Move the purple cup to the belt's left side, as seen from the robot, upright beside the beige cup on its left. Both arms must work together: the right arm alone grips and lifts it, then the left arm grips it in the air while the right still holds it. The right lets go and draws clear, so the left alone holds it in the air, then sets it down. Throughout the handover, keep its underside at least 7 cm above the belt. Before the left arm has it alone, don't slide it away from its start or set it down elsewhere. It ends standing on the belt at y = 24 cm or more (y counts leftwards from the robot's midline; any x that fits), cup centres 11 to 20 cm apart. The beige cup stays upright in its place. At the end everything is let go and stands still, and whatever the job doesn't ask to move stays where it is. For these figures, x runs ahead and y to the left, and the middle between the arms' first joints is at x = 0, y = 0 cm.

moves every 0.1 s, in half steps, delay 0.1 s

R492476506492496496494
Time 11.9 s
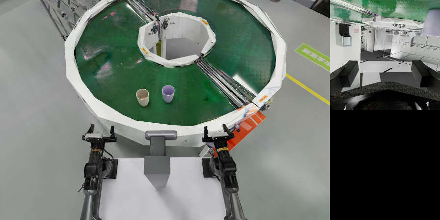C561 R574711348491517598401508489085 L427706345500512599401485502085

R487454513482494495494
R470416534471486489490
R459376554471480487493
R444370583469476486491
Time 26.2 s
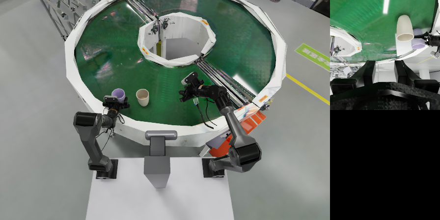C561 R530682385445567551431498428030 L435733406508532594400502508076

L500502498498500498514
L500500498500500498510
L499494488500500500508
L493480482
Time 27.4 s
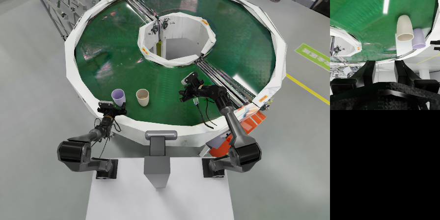C561 R530682385445567551431498428030 L436716387511533594401502511084

L490492502
L490494506
L490492506
L488492507
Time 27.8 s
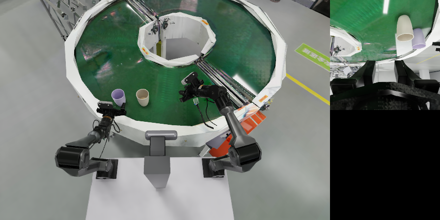C561 R530682385445567551431498428030 L436715385511534594401502511084

L488492507
L490494506
L494494506
L496494506
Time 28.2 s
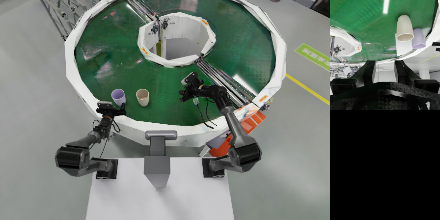C561 R530682385445567551431498428030 L435715385510534594401503510084

L498494506
L498496504
hold
hold
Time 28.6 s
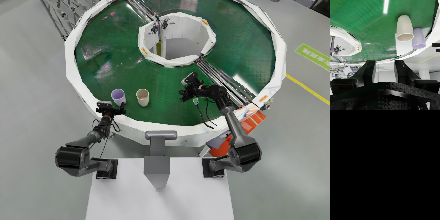C561 R530682385445567551431498428030 L435714386510533594400503509084

hold
hold
hold
hold
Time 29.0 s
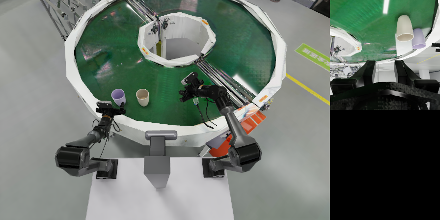C561 R530682385445567551431498428030 L434714386509532594400503509084

hold
hold
hold
hold
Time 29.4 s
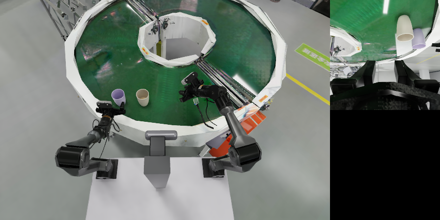C561 R530682385445567551431498428030 L434714386509532594400503509084

hold
hold
hold
hold
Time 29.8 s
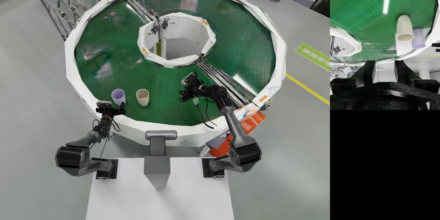C561 R530682385445567551431498428030 L434714386509532594400503509084

done
